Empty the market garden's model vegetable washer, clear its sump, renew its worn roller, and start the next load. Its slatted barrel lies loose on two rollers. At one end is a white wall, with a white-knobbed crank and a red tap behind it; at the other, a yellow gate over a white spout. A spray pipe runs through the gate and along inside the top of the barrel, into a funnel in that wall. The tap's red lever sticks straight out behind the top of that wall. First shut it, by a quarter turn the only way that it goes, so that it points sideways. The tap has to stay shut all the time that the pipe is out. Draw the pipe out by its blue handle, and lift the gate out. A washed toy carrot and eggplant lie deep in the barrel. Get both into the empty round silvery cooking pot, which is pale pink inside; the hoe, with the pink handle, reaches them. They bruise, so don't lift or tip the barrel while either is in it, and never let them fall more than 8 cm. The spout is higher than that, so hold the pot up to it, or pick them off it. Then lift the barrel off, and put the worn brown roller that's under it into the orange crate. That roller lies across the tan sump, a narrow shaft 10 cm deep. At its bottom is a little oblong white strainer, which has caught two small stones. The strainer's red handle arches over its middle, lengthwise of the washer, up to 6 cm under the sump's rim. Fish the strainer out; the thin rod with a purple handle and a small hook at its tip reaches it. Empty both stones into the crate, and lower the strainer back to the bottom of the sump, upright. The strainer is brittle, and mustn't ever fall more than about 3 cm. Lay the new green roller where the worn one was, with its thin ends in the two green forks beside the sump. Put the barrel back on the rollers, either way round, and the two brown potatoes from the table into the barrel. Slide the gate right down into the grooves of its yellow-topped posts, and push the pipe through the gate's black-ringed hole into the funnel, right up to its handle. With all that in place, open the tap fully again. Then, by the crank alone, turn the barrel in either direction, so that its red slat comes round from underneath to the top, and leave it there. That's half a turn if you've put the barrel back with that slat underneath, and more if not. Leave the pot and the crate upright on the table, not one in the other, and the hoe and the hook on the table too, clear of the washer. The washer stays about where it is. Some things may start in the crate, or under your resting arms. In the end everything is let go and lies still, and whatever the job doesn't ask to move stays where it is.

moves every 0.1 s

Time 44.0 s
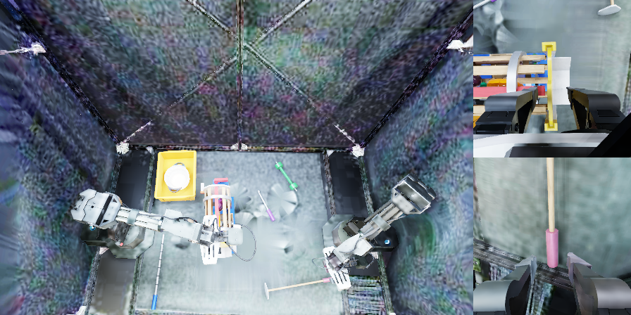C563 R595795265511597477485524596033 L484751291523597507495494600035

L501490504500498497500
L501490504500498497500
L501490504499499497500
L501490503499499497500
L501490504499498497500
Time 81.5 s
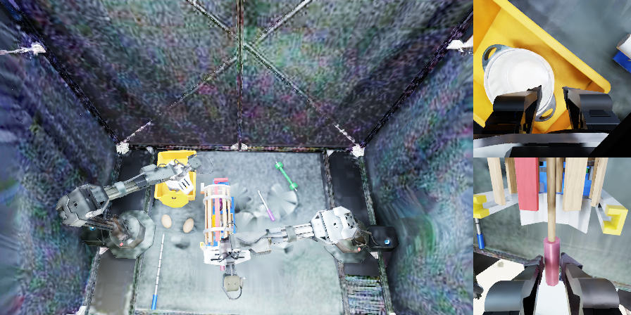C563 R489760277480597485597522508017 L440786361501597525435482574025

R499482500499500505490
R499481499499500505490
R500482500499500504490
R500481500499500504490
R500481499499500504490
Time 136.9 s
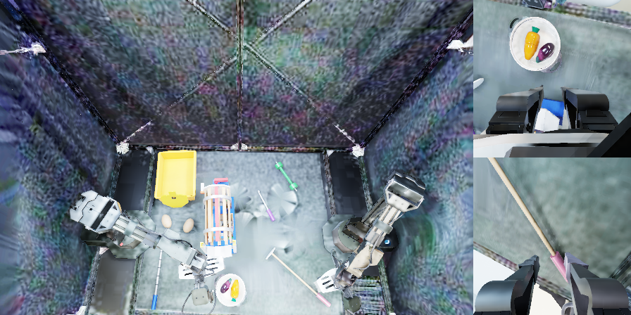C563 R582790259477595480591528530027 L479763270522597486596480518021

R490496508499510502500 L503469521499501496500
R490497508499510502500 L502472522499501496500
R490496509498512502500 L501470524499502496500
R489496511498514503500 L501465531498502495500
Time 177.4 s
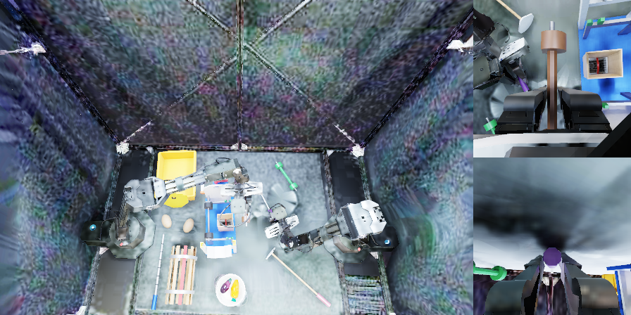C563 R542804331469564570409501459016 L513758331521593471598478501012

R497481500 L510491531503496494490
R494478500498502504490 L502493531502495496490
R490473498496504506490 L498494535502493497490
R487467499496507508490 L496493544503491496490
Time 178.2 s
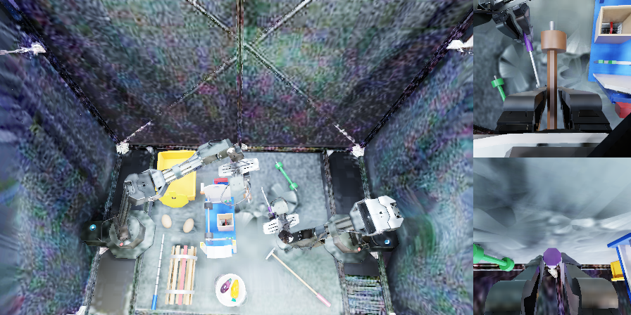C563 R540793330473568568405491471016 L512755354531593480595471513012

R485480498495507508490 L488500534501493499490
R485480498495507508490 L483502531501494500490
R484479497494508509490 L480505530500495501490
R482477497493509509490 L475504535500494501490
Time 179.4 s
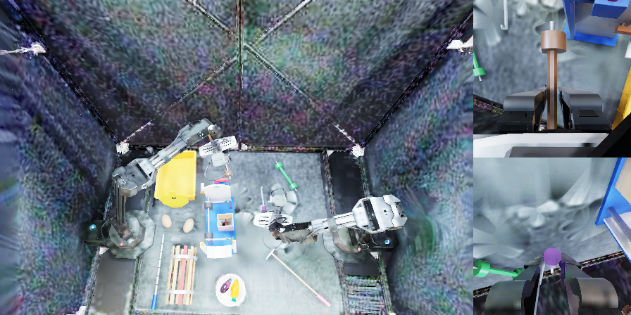C563 R531782327479578559404471504016 L489762379527594482594478526012

R485479499495506508490 L468501512499498502490
R485479499494506508490 L466502508498499502490
R484479498493507509490 L463504504498500503490
R481475498492508510490 L457505505497501503490
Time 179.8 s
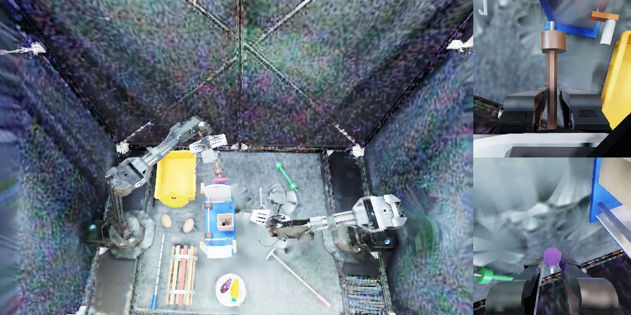C563 R528779326479582554407467515016 L478764382524595479595482526012

R485478499495506508490 L466502505
R485478499495506509490 L466504502498500503490
R484477498494507509490 L463507498497501503490
R482476498493508510490 L457509496496502504490
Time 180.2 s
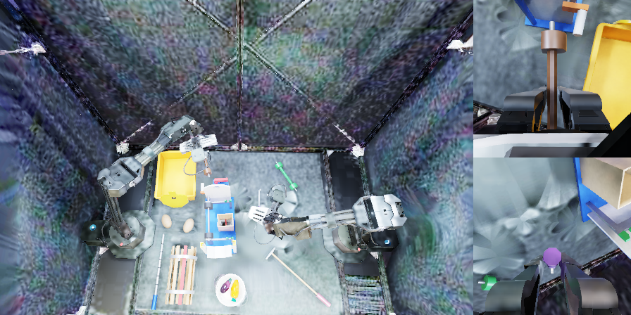C563 R525775325479584549411463525016 L467767382521595476596486525012

R485479500495506508490 L466507498497501503490
R485479499494506508490 L467509495497502503490
R483478498493507509490 L465512492497503503490
R482477499492509510490 L460516490497503504490
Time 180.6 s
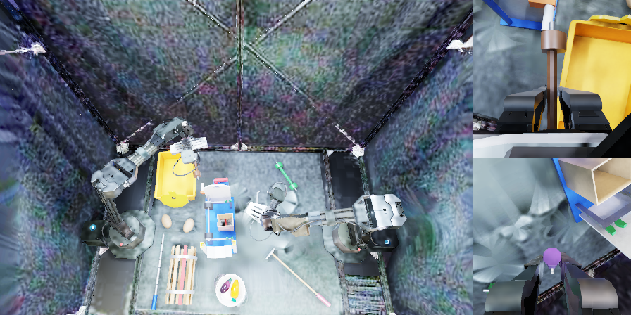C563 R521771324477587544416460537016 L455771381516595472597491523012

R486481500495507508490 L469511494498501503490
R485481499495506508490 L471515492498501503490
R483478498493507509490 L471521490497502503490
R481476498492509510490 L467526488497502504490
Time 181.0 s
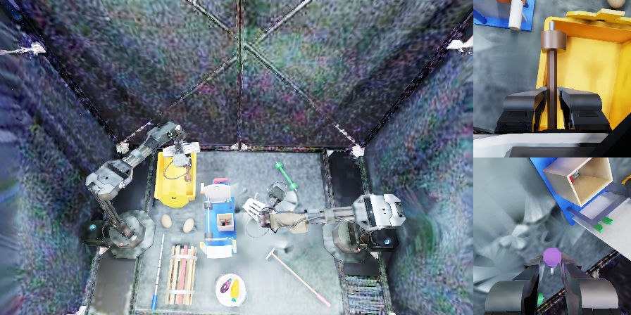C563 R518767323475589538423458548016 L446777378512594469598494520012

R480474498490511511490 L474532490498501503490
R477471498488512512490 L482535493
R476469497487513513490 L490537496
R475468497487513514490 L493538497
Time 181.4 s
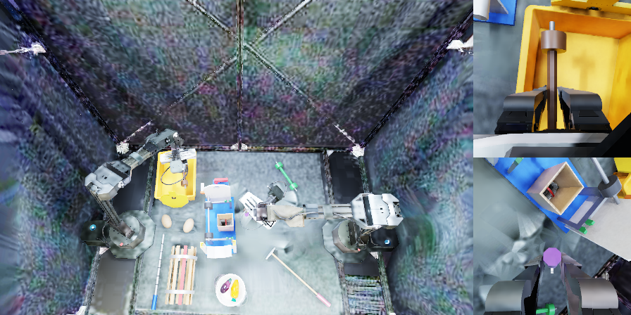C563 R512760322471591529436459565016 L442787377511595469598495519012

R475467497486513514490 L494538497
R475467497486513514490 L494536497497500502490
R475466498486513514490 L495524497
R475466497487512514490 L495514496
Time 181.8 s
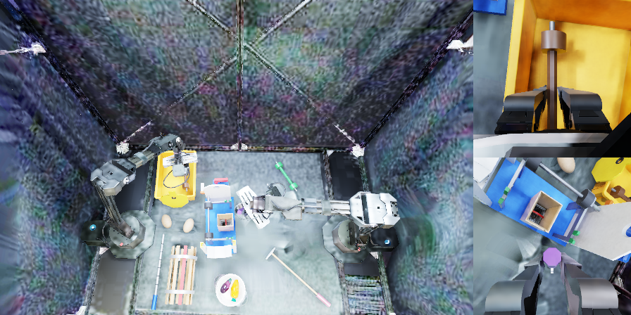C563 R505753320463591518453465581016 L442796377510594469598496519012

R475466497487512514490 L494507495
R475465497486513514490 L494506495
R474465497486513514490 L495505496
R474466498486513514490 L495505496
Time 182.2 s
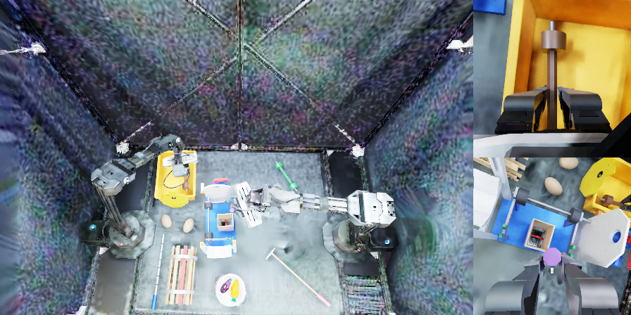C563 R498746319455589509471476593016 L442797377510594469598496519012

R474466497486512514490 L495505496
R475466498486512514490 L495505496
R475469498486512514490 L495505496
R476472498485511514490 L495505496
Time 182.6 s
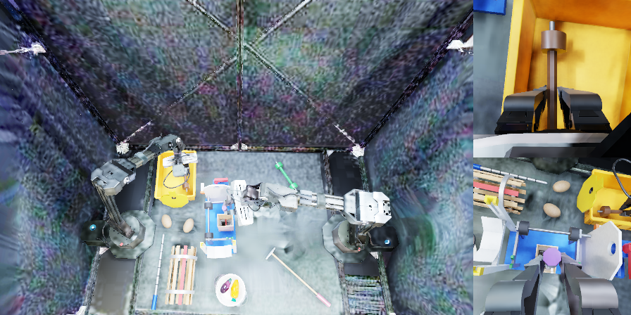C563 R491740318445584500488492599016 L442797377510594469598496519012

R481484499489508512490 L495505496
R486493500493506509490 L495505496
R491498501496504507490 L495505496
R495501500498502504490 L495505496
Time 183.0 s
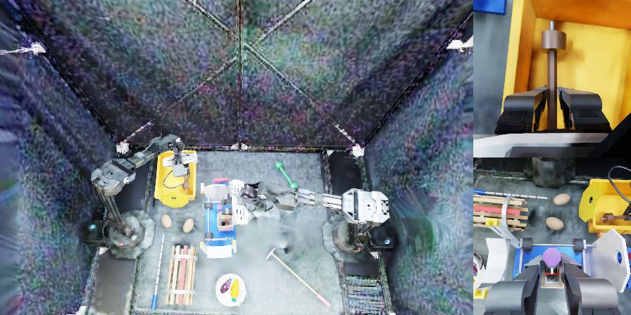C563 R487740318439580497494500600016 L442797377510594469598496519012

R497501500500501503490 L495505496
R498499501500501503490 L495505496
R498498501500500503490 L495505496
R498497501501500503490 L495504496
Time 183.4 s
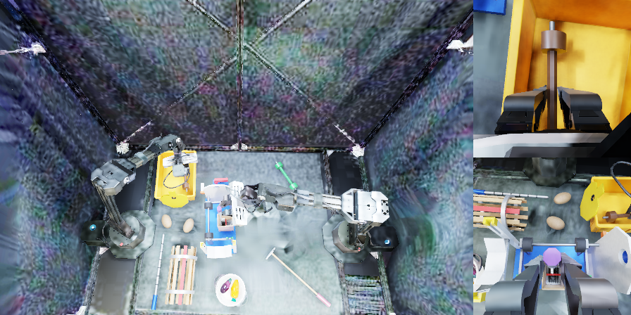C563 R486743318439579496495501600016 L442797377510594469598496519012

R499497501501500503490 L495505496
R498496500501500503490 L495505496
R498495501501500503490 L495505496
R498493501501500503490 L495504496
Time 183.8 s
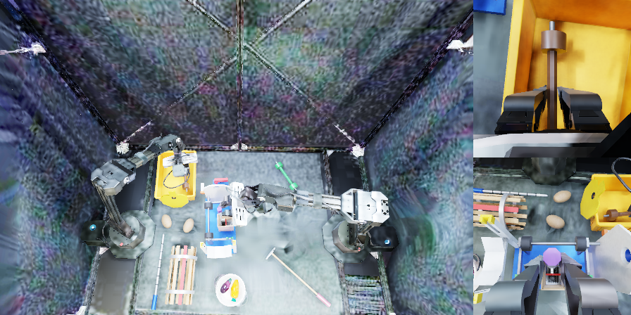C563 R486745318439579497495501600016 L442797377510594469598496519012

R498492501501500503490 L495504496
R499492501 L495505496
R498490500501500503490 L495505496
R498490501501500503490 L495505496
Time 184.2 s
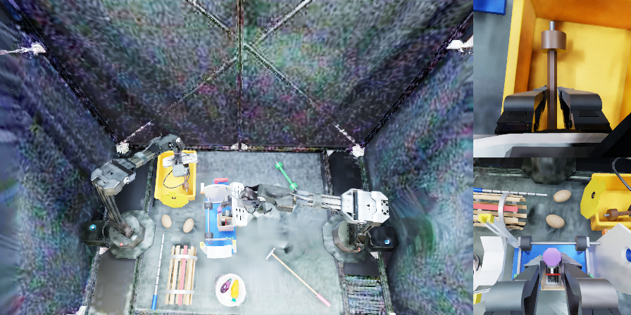C563 R487746318439580497495501600016 L442797377510594469598496519012

R498489501501500503490 L495504496
R498489500501500503490 L495505496
R498489500501500503490 L495505496
R498489500501500503490 L495504496
R498489501501500503490 L495505496
R498488501501500503490 L495505496
R498489501501500503490 L495505496
R498490501501500503490 L495504496
R498489501501500503490 L495505496
R498489501501500503490 L495504496
R498489501501500503490 L495504496
R498489501501500503490 L495505496
R498488501501500503490 L495504496
R498489501501500503490 L495505496
R498488501501500503490 L495505496
R498488501501500503490 L495505496
R498489501501500503490 L495505496
R498488501501500504490 L495505496
R497489501501500503490 L496503497
R498489501501500503490 L497502499
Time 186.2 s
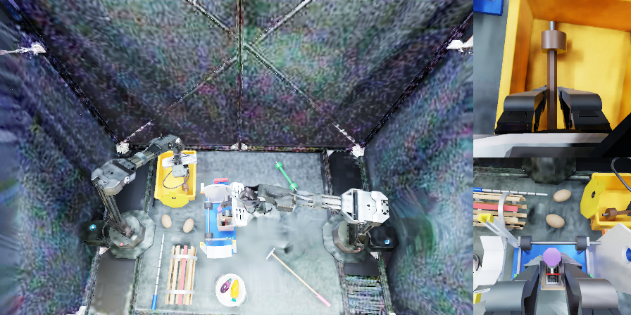C563 R487746318440580497495501600016 L441798376509594468598497519012

R498488500501500503490 L498501499
R498488501501500503490
R498488501501500503490
R497487500501500504490
R498487501501500504490
R498488501501500503490 L499505499
R498488501501500503490 L497510500
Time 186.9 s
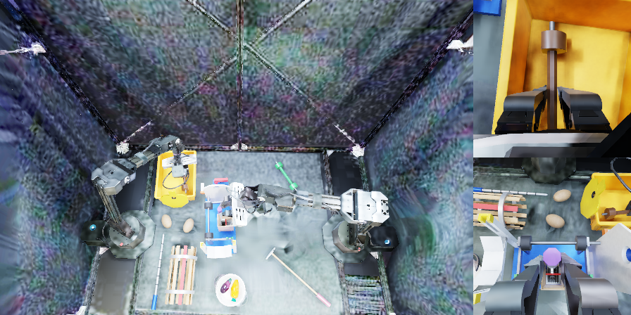C563 R487746318439580497495501600016 L440799376509594467598497519012

R498488501501500503490 L498509500
R498488501501500503490 L498508500
R498487501501500504490 L499507500
R498487501501500504490 L499508500
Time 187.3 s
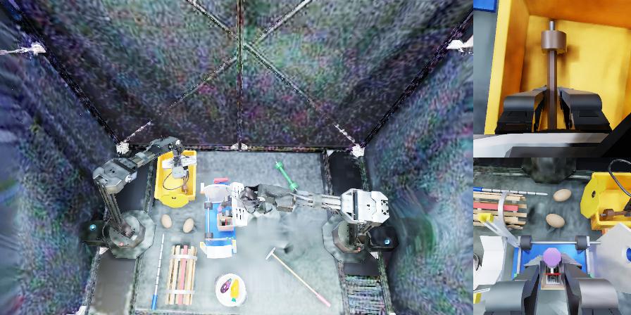C563 R487746318440580497495501600016 L440801376509594467598497519012

R498488501501500503490 L499506500
R498488501501500503490 L500505501
R498488501501500503490 L500506500
R498488500501500503490 L500506501
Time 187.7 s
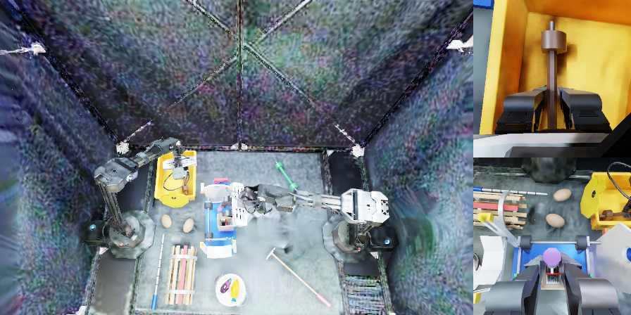C563 R487746318440580497495501600016 L440803376509594467598497519012

R497487500501500504490 L500505500
R497487500501500504490 L500504500
R498488501501500503490 L499503499
R498488501501500503490 L499503500
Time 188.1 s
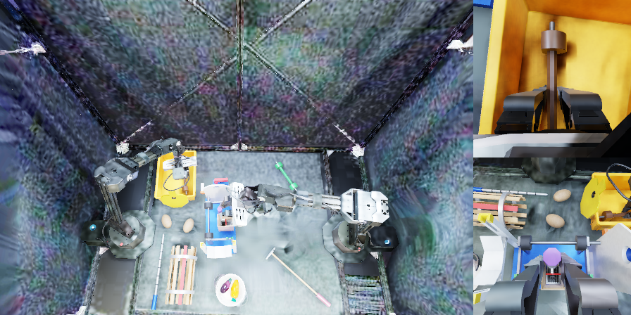C563 R487746318440580497495501600016 L440804376509594467598497519012

R498488501501500503490 L499503500
R498488501501500503490 L499502500
R498487501501500504490 L499502500
R498487501501500504490 L499502500
R498487501501500504490 L499502500
R498488500501500503490 L499503499
R498487501501500503490 L499502500
R498487501501500503490 L499502500
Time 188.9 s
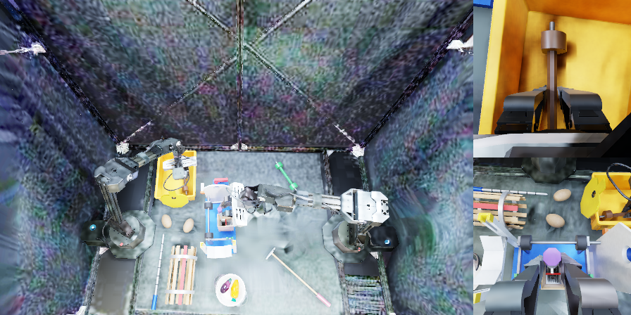C563 R487746318440580497495501600016 L440804376510594467598497519012

R498487501501500503490 L499502500
R497487501501500504490 L499503499
R497487501501500504490 L499502500
R497487501501500504490 L499502500
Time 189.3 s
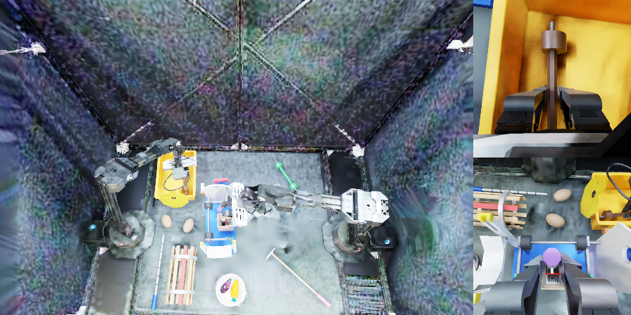C563 R487746318440580497495501600016 L440804376510594467598497519012

R498488501501500503490 L499502500
R498487501501500503490 L500503499
R498487500501500503490 L499502500
R497488501501500504490 L499502500
R497487501501500504490 L499503499
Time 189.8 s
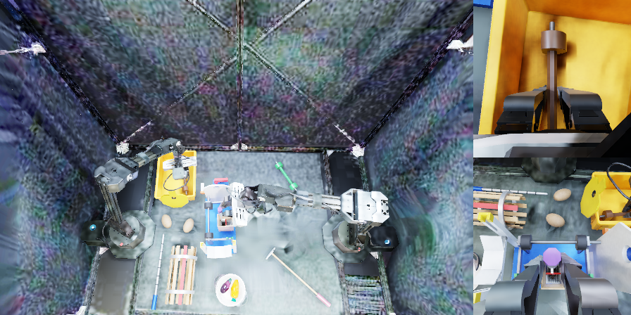C563 R487746318440580497495501600016 L440804376510594467598497519012

R497488501501500504490 L500503499
R498487500501500503490 L499502500
R498487500501500503490 L499502500
R498487501501500503490 L499502499
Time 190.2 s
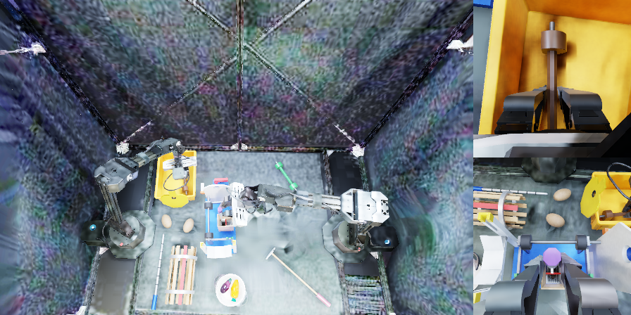C563 R487746318440580497495501600016 L440804376510594467598497519012

R498487501501500504490 L500502499
R497486501501500504490 L499503500
R496495502501500503490 L499502500
R495504502501500502490 L499503499
R494512501501500501490 L499502500
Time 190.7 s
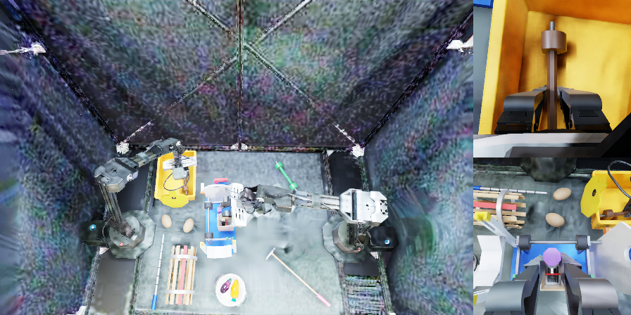C563 R486749318440580497496501600016 L440804376510594467598497519012

R495514501 L499502500
R496506501 L499503500
R497505500501500502490 L499502500
R497503500 L499502499
